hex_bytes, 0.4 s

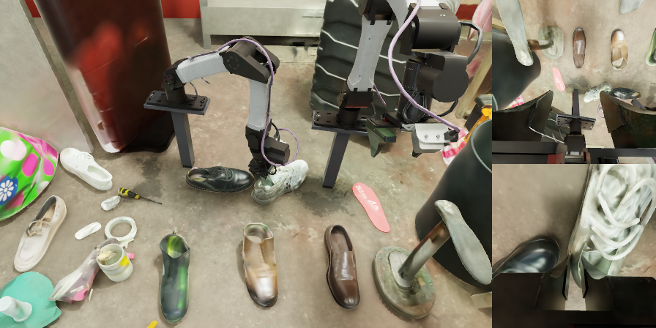R 60 952 796, 21 94 26, 79 -1 -61, 17. L 324 517 505, 1 92 -40, -100 0 -1, 86. Camera 1019, 0 74 67, 100 0 0

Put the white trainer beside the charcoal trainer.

82783B68681E7F8805FFF800800800800800800000
